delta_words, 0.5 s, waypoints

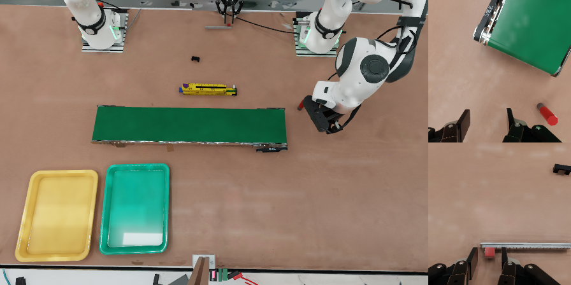R 84 1010 972, 0 75 -66, -100 0 0, 35. L 395 873 367, 0 100 0, -40 0 92, 52. Camera 1036, 1 95 32, 100 -1 0

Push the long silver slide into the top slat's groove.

R left 1 down 7 near 3 tipaway 1 ccw 1 open 1 L right 0 tipaway 0 open 1
